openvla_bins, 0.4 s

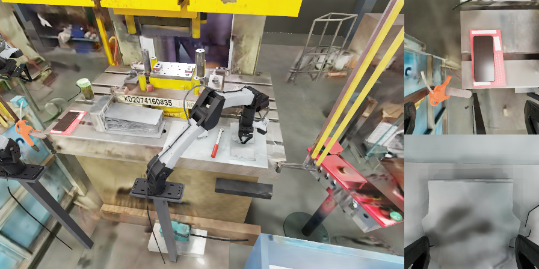R 208 8 1071, -2 71 70, -14 69 -71, 77. L -797 -245 930, 6 36 93, 99 10 -11, 98. Camera 770, 1 -73 -69

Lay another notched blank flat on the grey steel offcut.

128 129 128 128 128 128 172 128 128 128 128 128 128 255
